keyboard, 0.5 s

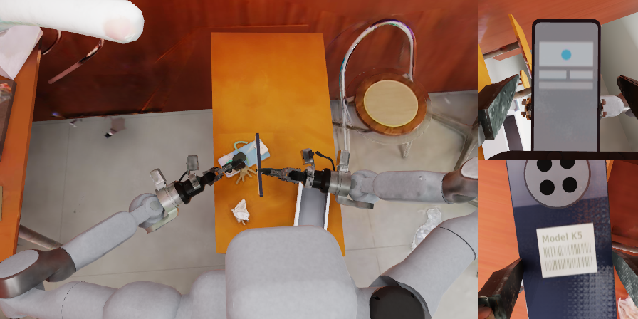R 41 1090 401, -99 -6 14, -1 94 33, 78. L -10 1079 427, 88 -14 45, 2 -94 -35, 87. Camera 1273, -1 93 37, 100 1 0

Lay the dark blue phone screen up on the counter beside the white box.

R> x41 L> d2 r1
